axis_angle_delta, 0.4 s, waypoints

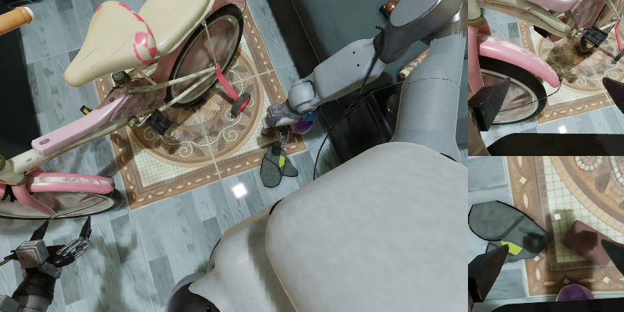R 308 -196 142, -2 23 -97, 97 -23 -8, 101. L 291 448 526, 74 -32 -59, -38 -92 2, 101. Camera 123 80 1199, 17 -9 -98, -47 -88 0

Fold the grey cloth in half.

right position: -4.5 0.3 -4.1; rotation: -0.37 0.16 0.91 11.0
